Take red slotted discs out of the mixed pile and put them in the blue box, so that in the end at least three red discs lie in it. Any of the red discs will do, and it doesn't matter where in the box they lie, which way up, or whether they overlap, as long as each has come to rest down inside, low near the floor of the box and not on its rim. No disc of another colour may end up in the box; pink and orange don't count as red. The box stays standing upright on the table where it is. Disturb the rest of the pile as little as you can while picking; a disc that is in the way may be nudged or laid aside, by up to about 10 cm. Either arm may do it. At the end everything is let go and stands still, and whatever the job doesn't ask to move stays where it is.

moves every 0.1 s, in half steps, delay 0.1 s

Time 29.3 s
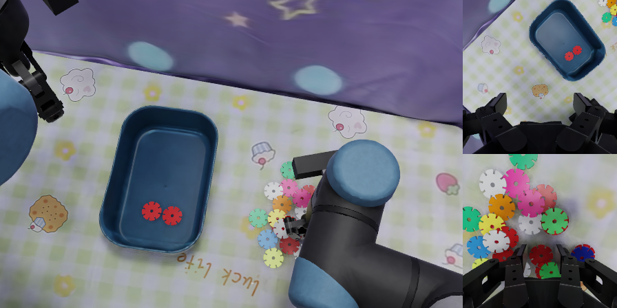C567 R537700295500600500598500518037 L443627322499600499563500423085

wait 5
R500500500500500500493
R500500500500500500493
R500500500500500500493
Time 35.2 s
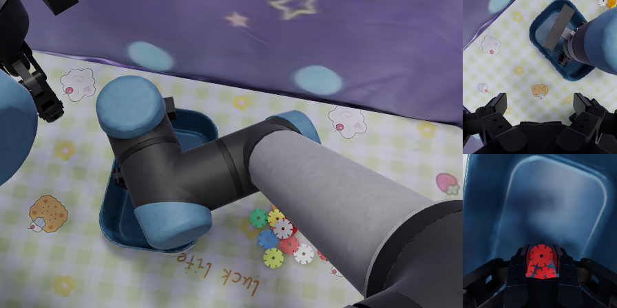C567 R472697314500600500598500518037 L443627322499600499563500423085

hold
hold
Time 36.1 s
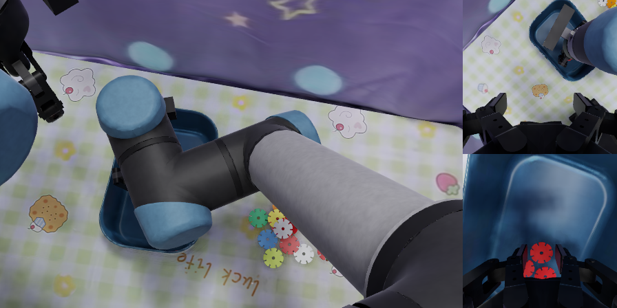C567 R473696314500600500598500518037 L443627322499600499563500423085

R529394493
R527396494
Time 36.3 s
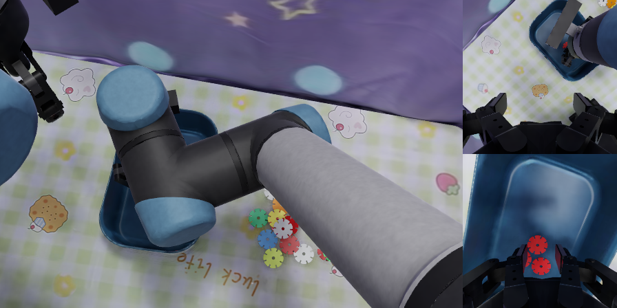C567 R475687313500600500598500518037 L443627322499600499563500423085

R530396495500500500540
R529396496500500500540
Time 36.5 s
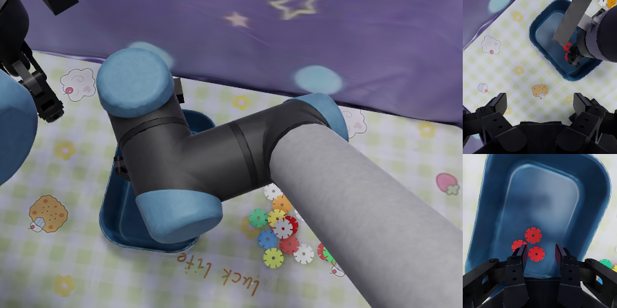C567 R478678313500600500598500518038 L443627322499600499563500423085

R519434497501500501540
R507472499501500501534
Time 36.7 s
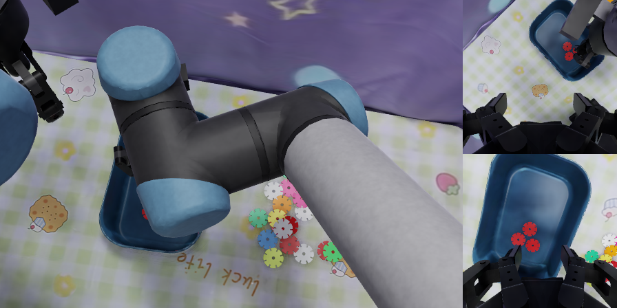C567 R480669312500600500598500518065 L443627322499600499563500423085

R501500501500500500521
R501500501500500500507
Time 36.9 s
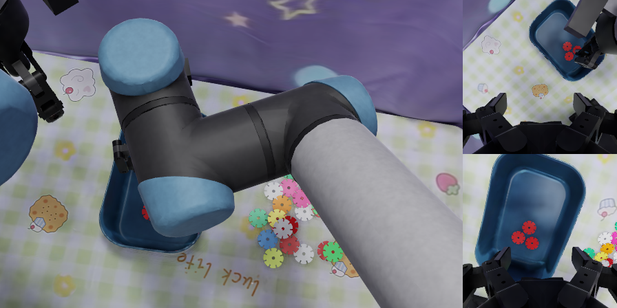C567 R480669312500600500598500518085 L443627322499600499563500423085

hold
hold
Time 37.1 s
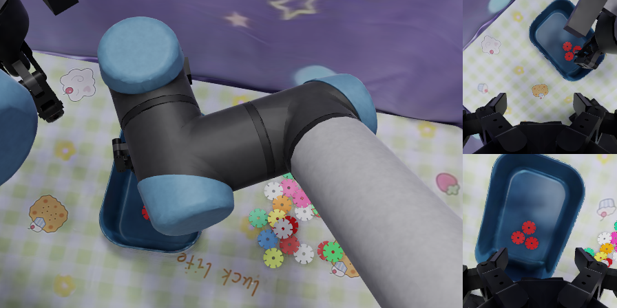C567 R480669312500600500598500518085 L443627322499600499563500423085

hold
hold
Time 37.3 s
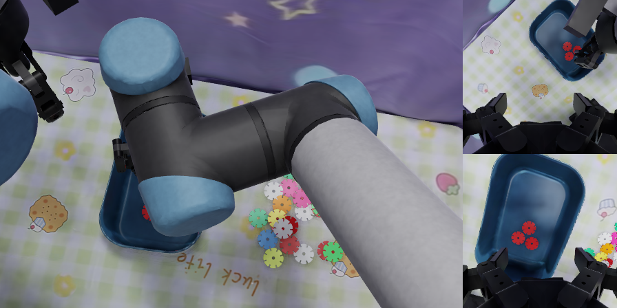C567 R480669312500600500598500518085 L443627322499600499563500423085

hold
hold
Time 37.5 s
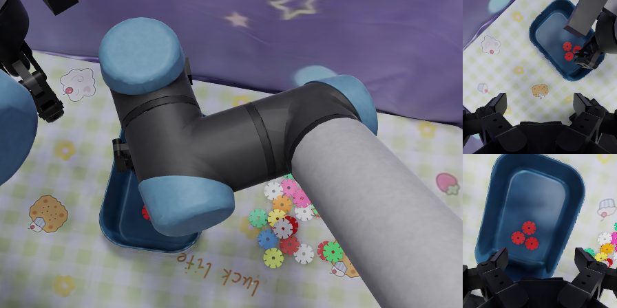C567 R480669313500600500598500518085 L443627322499600499563500423085

hold
hold
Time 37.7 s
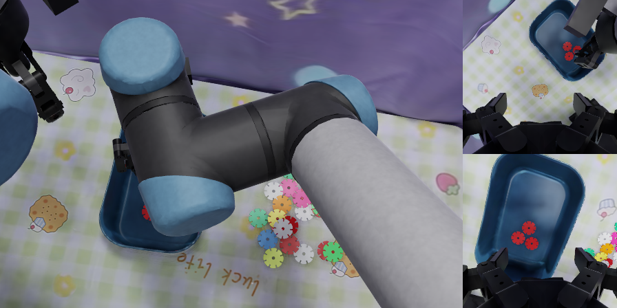C567 R480669313500600500598500518085 L443627322499600499563500423085

hold
hold
